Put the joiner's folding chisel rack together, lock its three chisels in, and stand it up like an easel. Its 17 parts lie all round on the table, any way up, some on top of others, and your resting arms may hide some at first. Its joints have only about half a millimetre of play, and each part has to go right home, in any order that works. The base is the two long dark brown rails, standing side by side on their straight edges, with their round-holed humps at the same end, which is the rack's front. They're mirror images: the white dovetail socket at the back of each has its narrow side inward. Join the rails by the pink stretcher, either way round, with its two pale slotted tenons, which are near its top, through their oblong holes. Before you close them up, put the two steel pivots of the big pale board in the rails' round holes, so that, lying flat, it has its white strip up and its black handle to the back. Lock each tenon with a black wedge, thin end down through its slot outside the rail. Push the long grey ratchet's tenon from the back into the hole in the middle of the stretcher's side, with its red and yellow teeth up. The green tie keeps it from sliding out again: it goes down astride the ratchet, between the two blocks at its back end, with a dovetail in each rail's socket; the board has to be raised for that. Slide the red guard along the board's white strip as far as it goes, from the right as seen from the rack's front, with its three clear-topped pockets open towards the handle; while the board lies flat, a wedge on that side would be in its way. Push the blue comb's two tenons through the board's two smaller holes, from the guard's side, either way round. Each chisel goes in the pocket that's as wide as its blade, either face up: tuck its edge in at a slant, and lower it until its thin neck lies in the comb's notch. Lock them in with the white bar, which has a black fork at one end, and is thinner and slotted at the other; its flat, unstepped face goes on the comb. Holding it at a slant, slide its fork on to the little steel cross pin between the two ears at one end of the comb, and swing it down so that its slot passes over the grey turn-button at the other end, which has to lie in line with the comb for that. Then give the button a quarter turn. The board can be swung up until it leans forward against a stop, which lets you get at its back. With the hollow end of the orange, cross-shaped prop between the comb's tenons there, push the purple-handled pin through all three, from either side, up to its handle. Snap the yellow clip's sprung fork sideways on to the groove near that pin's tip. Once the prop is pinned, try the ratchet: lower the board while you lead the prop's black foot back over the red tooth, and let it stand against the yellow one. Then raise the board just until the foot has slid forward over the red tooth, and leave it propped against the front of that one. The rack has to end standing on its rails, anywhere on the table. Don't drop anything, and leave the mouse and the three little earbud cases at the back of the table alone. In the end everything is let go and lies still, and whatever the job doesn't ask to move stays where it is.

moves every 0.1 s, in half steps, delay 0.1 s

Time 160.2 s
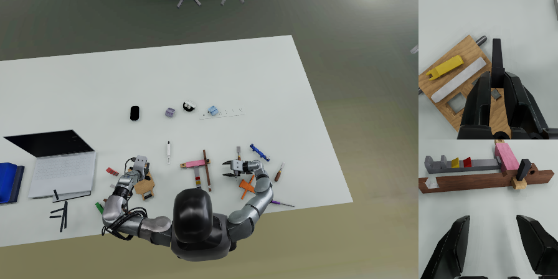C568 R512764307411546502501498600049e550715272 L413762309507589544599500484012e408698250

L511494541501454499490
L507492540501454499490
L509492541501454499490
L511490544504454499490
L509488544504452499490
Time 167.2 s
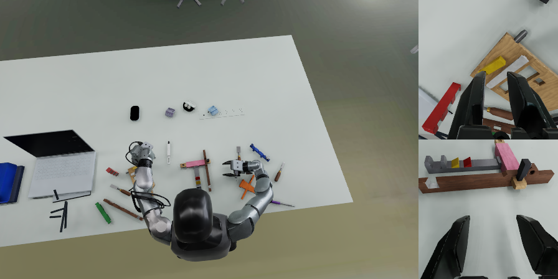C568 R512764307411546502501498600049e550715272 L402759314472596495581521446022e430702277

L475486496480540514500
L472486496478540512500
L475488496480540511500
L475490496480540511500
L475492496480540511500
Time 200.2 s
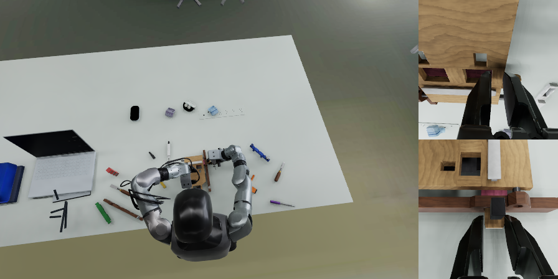C568 R493769319430571489486501599019e528715283 L464765309496596526401499486012e431694279

Re489506500 L513500499499500496490
Re489506500 L514500498
Re489506500 L516498499
Re490506498 L514498498
Re490506498 L511498498
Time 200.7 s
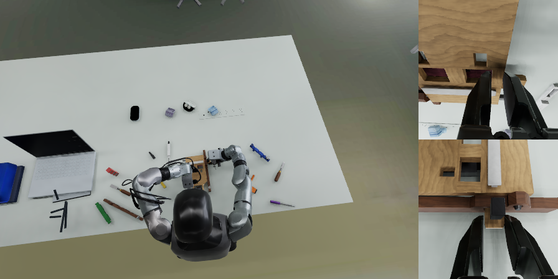C568 R493769319430571489486501599019e528715283 L465765309496596526401500485012e432694279

Re490506498 L510498499
Re490506498 L510498499
Re490506498 L510498499
Re490506498 L510498499
Re490506498 L510498499
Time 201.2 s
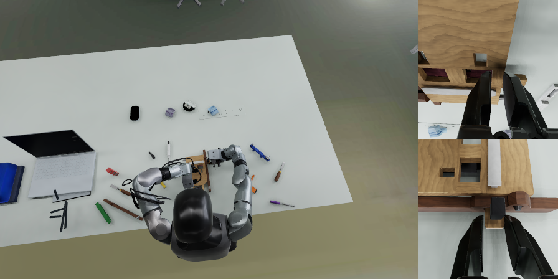C568 R493769319431571489486501599019e528715283 L465765309496596526401500485012e432694279

Re490506498 L510500499
Re490506498 L510498499
Re490506498 L510498499
Re490506498 L510498499
Re490506498 L510498499
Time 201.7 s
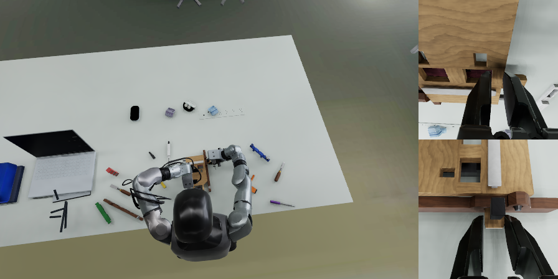C568 R493768319431571489486501599019e528715283 L465765309496596526401500485012e432694279

Re490508498 L510498499
Re490506498 L509498497
Re490508498 L507498499
Re490508498 L506498500
L503500500
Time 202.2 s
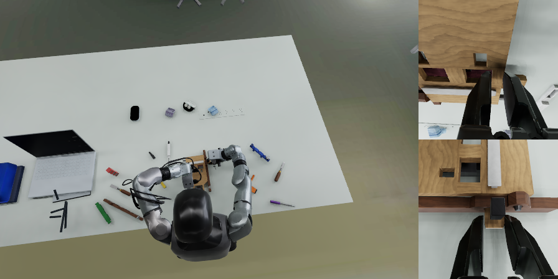C568 R493768319431571489486501599019e528715283 L465765309496597526401500485012e432694279

L499500501500500500490
L500500503501500501514
L500500503500500500514
Re490508498 L499500501500500500511
Re492508497 L492500500
Re492508497 L492500500
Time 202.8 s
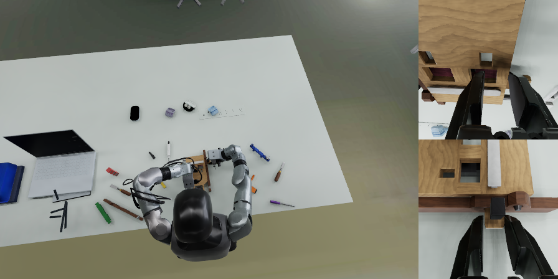C568 R493768319431571489486501599019e528715283 L467765309498597526401501486024e432694279

Re492508497 L492500500
Re492508497 L490500501
Re492508497 L490478498
Re492508497 L490454495
Re492508497 L483432491500498503527
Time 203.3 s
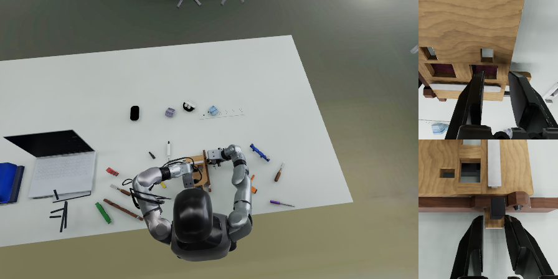C568 R493768319431572489485501599019e528715283 L467761310498596527401502486024e431691278

Re492508497 L476424487498498504527
Re492508497 L465410486497500503515
Re492508497 L459402483
Re492508497 L469438485494502503500
Re492508497 L486478485494502503500
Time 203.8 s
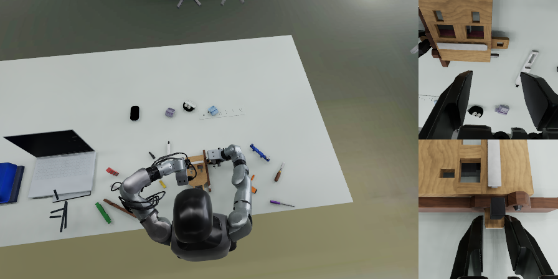C568 R493768319431572489485501599019e528715283 L460740309498596528401502485051e425682272

Re492508497 L495502491
Re492508497 L494502497
Re492508497 L493502498
Re492508497 L493502498
Re492506497 L493502498
Re492506497 L493502498
Re492506497 L493502498
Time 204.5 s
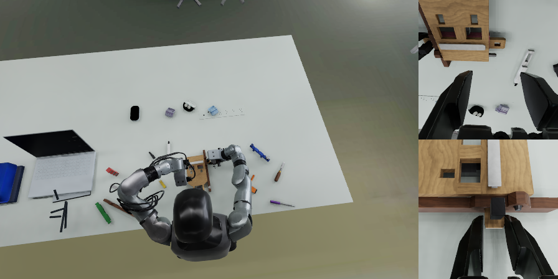C568 R493768319431571489486501599019e528715283 L460741308497596527401501486051e425680271

Re492506497 L494502500
Re492506497 L497502500
Re492506497 L497502500
Re492506497 L497502500
Re492506497 L497502500
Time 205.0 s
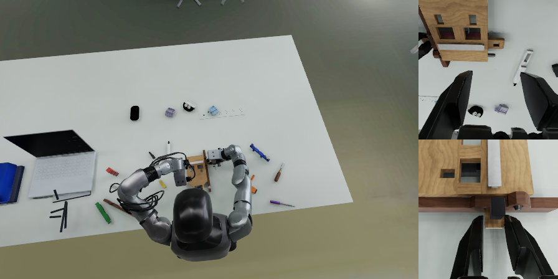C568 R493768319431571489486501599019e528715283 L460741307497596527401501486051e425680271

Re492506497 L497502500
Re492506497 L497502500
Re492506497 L497502500
Re492506497
L499504499e500502500
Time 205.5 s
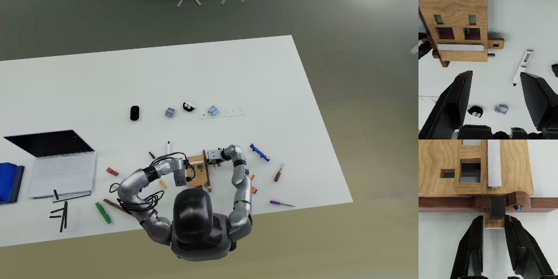C568 R493769319431571489486501599019e528715283 L460741307497596527401501486051e424681271

L506506495496498496500e499504501
L516510488493500490500e497508503
L528514480489500483500e496514501
L539514474485502475500e493518501
L548516466483500470500e490524501
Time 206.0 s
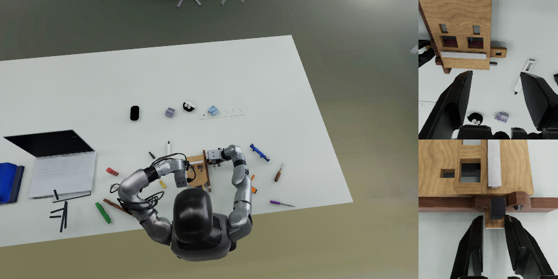C568 R493769319431571489486501599019e528715283 L462743305502598521401505484051e424683272

L555514459478500463500e490528501
L562510455477498458500e487530498
L569504451475498453500e487534498
L575496449470496448500e487538495
L577486447469492444500e485540492
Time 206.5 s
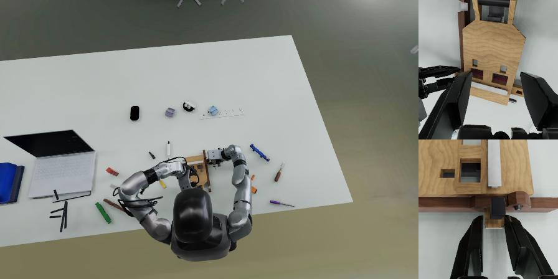C568 R493769319431571489486501599019e528715283 L475748294533594500408532476051e421691271

L579474450468488440500e485542490
L578462454468484437500e483544485
L573450461465480434500e482546481
L567436470465476431500e482546475
L557426482464470430500e481546471
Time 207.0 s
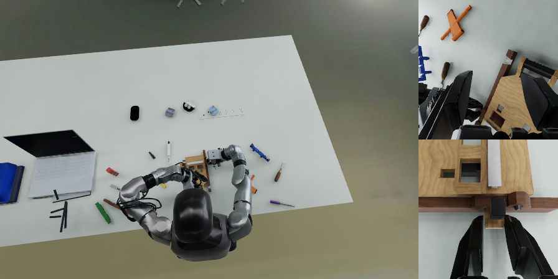C568 R493769319431571489486501599019e528715283 L490743284572568485435558451051e418702267

L545420496464464430500e481546465
L531414509464460430500e481544460
L516410523464456430500e481540457
L496410537464450432500e483536453
L477416549464446435500e483532447
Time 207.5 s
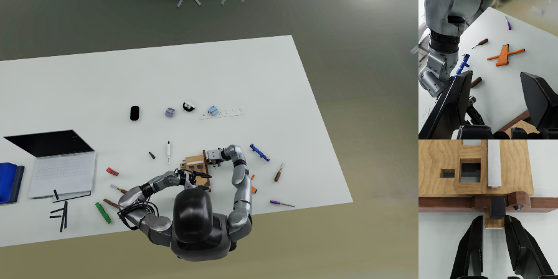C568 R493769319431571489486501599019e528715283 L495729286598521501489557419051e414712258

L459422558465442437500e483528444
L440434565465438440500e486524442
L420446567464436444500e486516439
L403460566463434447500e488510437
L389474563463430452500e488504437
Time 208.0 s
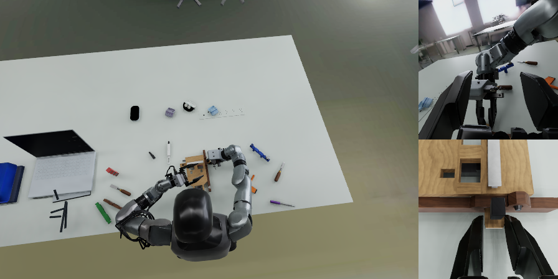C568 R493769319431571489486501599019e528715283 L483721299590490543544525414051e411718246

L377490556465430456500e491498437
L368502544464430462500e492492439
L360514533466430466500e493486440
L359524517464430471500e495480442
L360532503464430476500e496474446
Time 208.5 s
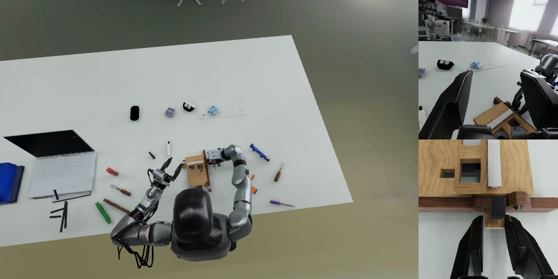C568 R493769319431571489486501599019e528715283 L450726310543494590588480457051e409716230

L362534490464432479500e496470449
L369538478465436481500e499466455
L374540465465438483500e500464459
L381538453466440488500e500460465
L391538443464444490500e500458467
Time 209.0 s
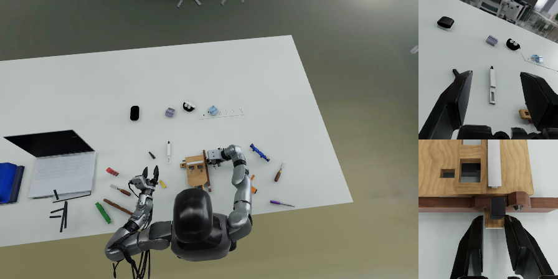C568 R493769319431571489486501599019e528715283 L420739303494522597592464514051e408709220

L403534438465446492500e502458473
L413532434466450493500e502460479
L423530430468454495500e502460482
L431526427469456496500e502460487
L441522426469458496500e502462490
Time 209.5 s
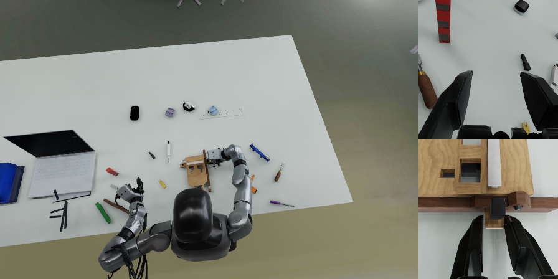C568 R493768319431571489486501599019e528715283 L399748287460549578576471558051e409701214

L451518428470462498500e502464493
L458516429472466499500e502466496
L465512434473468498500e501468499
L472510435475472499500e503472500
L479506443477474499500e503474500
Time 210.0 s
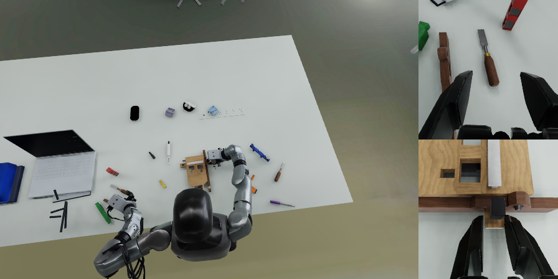C568 R493768319431571489486501599019e528715283 L389752270443564551557486581051e409694213

L485504449480478499500e501478501
L489504453482480498500e501480504
L491504459483484499500e501482501
L495502469486488500500e500486503
L498502474489492500500e501490501
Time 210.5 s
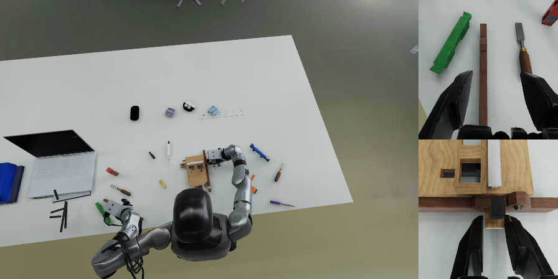C568 R493768319431571489486501599019e528715283 L386753261436569534544497590051e410690214

L502502482493496498500e501492501
L503502489e500496500
L504502493
L503502494
L503502494
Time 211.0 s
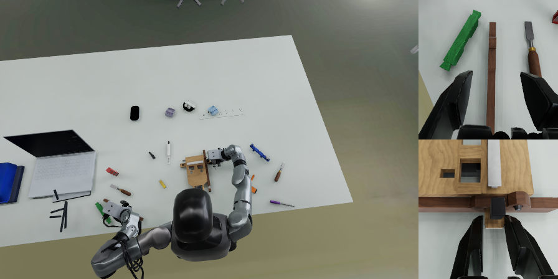C568 R493768319431571489486501599019e528715283 L385753260436570531542499591051e410689214

L503502494
L503502494
L504502493
L504502493
L503502494
L504502493
L503504492
L503502492
L503504492
L503504492
L503502492
L503514492
L504524493
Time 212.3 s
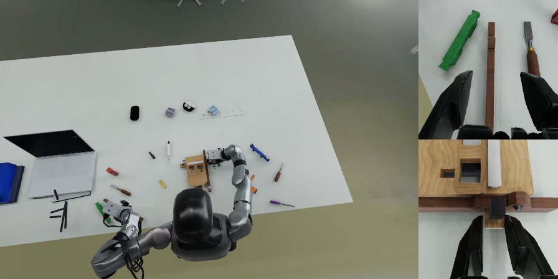C568 R493768319431571489486501599019e528715283 L385753260436571531542498591051e410689214

L502530490
L499528484e502526490
Re492506497 L502524484e505530479
Re492506497 L505524485493502501500
Re492506497 L506526483490504501500
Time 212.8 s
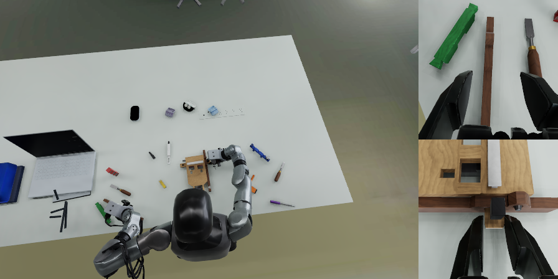C568 R493768319431571489486501599019e528715283 L385758261436570532541496591051e409695213

Re492506497 L503524486493502501500
Re492506497 L502516490494502500500e508522482
Re492508497 L502508490e509516480
Re492508497 L503504489494504503500
Re492508497 L503498497496506504500
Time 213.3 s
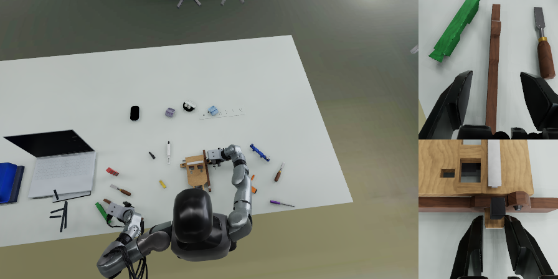C568 R493768319431571489485501599019e528715283 L386761259437571530541498591051e410699211

Re492508497 L502500496
Re492508497 L503500494
Re492508497 L503500494
Re492508497 L503500494
Re492508497 L503500494
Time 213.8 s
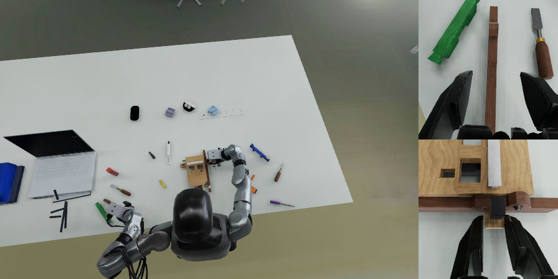C568 R493768319431572489485501599019e528715283 L385761260436571530541498591051e410699211

Re492508497 L503500494
Re492508497 L503500494
Re492508497 L504500496
Re492508497 L504500496
Re492508497
Re492508497
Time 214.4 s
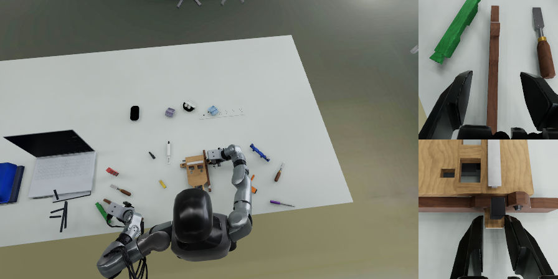C568 R493768319431572489485501599019e528715283 L385761259436571530541499591051e410698211

Re492508497
Re492508497
Re492508497
Re492508497
Re492506497
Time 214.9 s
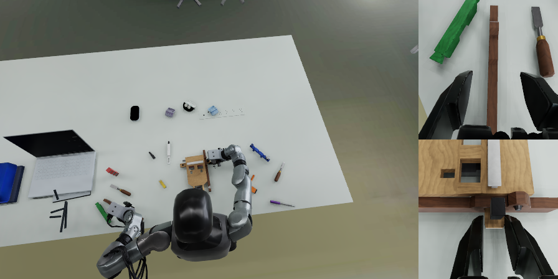C568 R493768319431571489486501599019e528715283 L386761259436571530542499591051e410699211

L500514497
L499526496
L496530493
L496528490e510532485
Re492506497 L497520491e512528483
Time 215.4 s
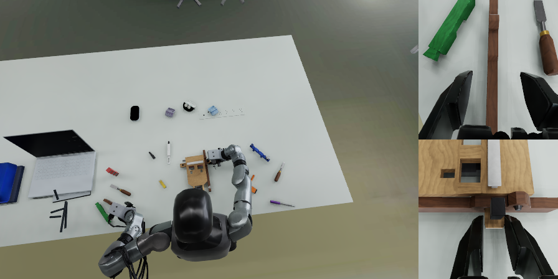C568 R493768319431571489486501599019e528715283 L386765259436571530542499591051e410702211

Re492506497 L499518496
Re492506497 L497516497
Re492506497 L497520497
Re492506497 L499520496
Re492506497 L500514497
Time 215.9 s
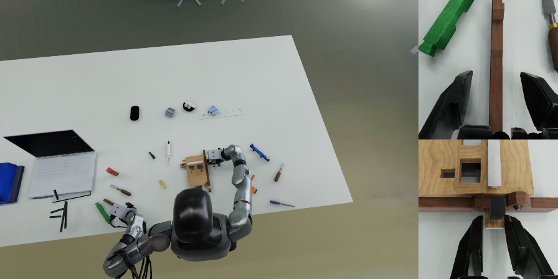C568 R493768319431571489486501599019e528715283 L386769259436571530542499591051e412706209

Re492506497 L500506497e507512493
Re492506497 Le506508492
Re492506497
Re492506497 L496498504
Re492506497
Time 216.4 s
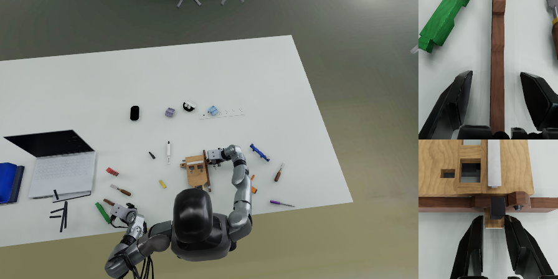C568 R493769319431571489486501599019e528715283 L386770258437571530543500590051e413708209

Re492506497
L497498500
L499496501
L499496501
hold
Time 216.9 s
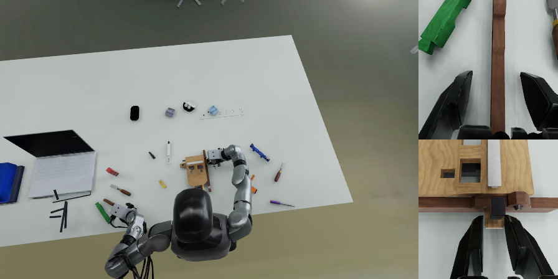C568 R493769319431571489486501599019e528715283 L386769258436571530542500591051e413708209

Re492506497
Re492506497
Re492506497
Re490506498
Re492506497
Re492506497 L501500499500498500460
Re492506497 L501500499500498500460
Re492506497 L500500500500498500462
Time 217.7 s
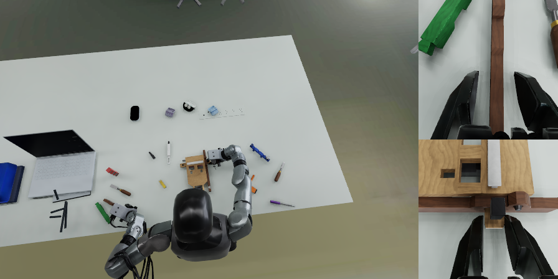C568 R493769319431571489486501599019e528715283 L386769258436571530542500591018e413708209

Re492506497 L500500500501498499481
Re492506497 L500500500501500499489
Re492506497 L500502500501500499489
Re492506497 L500500500500500500489
Re492506497
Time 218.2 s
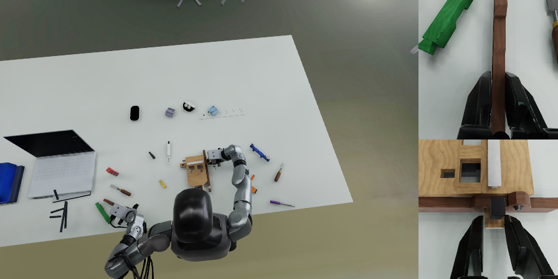C568 R493768319431571489486501599019e528715283 L386769258436571530542500591012e412707209

Re492506497
Re492506497
Re492508497
L501476501
L501450501
L522444520503510500490
L544450544507518499490
Re492508497 L561470556506526500490
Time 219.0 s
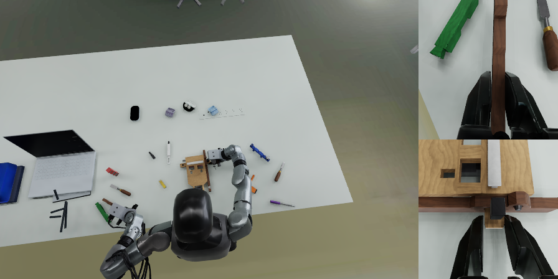C568 R493768319431571489486501599019e528715283 L389762260438572532546500589012e411702209

Re492508497 L566484556503530503490e494518514
Re492506497 L571496552501532501490e494528517
Re492508497 L547502527499522501490
Re492508497 L547504524496522501490
Re492508497 L554502534499526501490
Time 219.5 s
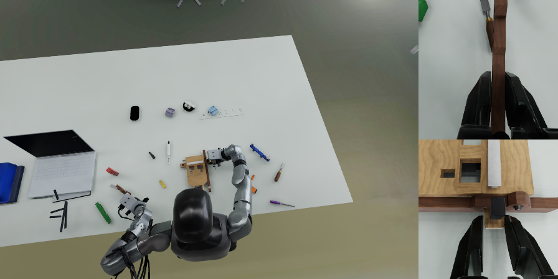C568 R493768319431571489486501599019e528715283 L401760269445571543562500579012e410706213

Re492508497 L571502546499532501490
Re492508497 L574504543499532501490
Re492508497 L574506540496532501490
Re492508497 L572508539496532501490
Re492508497 L572508539496534501490
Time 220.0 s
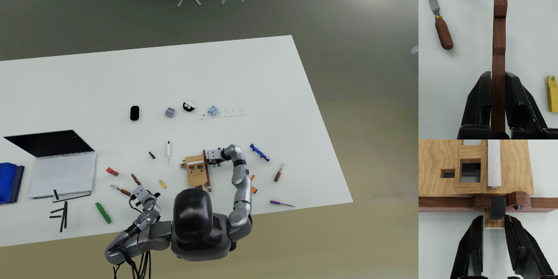C568 R493768319431572489485501599019e528715283 L416759281456571556578499562012e409713221

Re492508497 L574508538496534501490
Re492508497 L574506540496534501490
Re492508497 L574506540496532501490
Re492508497 L571508540496532504490
Re492508497 L571510538494532503490
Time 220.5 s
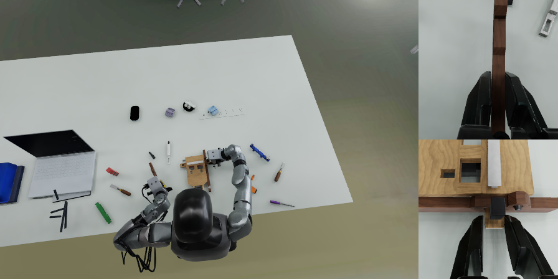C568 R493768319431571489486501599019e528715283 L432759292471570565591499542012e412722231

Re492508497 L570510539494532503490
Re492506497 L564510536496530501490
Re492506497 L556508530496526501490
Re492506497 L545508524496520501490
Re492506497 L536504518497516500490
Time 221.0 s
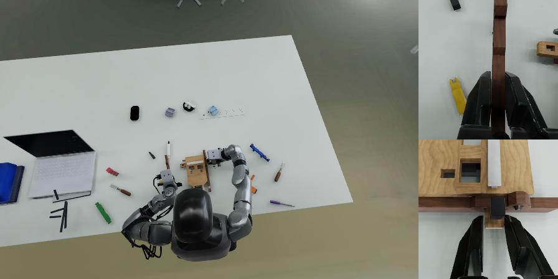C568 R493768319431571489486501599019e528715283 L445760300483571568597502523012e415728240

Re492506497 L526512514499510499490
Re492506497 L522514509500508500490
Re492506497 L520514509
Re492506497 L514508512504504502490
Re492506497 L514508512504504499490
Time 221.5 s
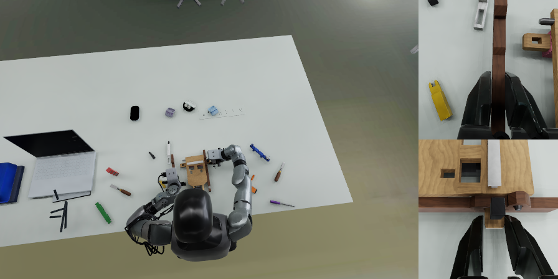C568 R493768319431571489486501599019e528715283 L449764301486573567598502518012e418730243

Re492506497 L515506513504504499490
Re492506497 L515506513504504499490
Re492506497 L514504512506504500490
Re492506497 L510498510
Re490506498 L507494510
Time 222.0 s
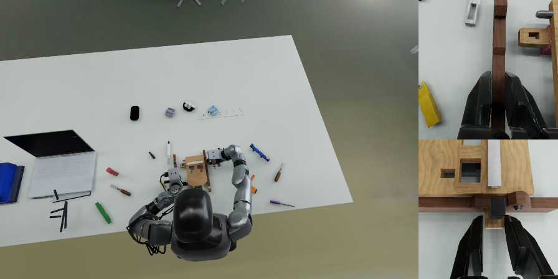C568 R493769319431571489486501599019e528715283 L450767302487572568599502517012e419731243

Re490506498 L507492507
Re492506497 L507492507
Re490506498 L507492507
Re490506498 L507492507
Re492506497 L507492507
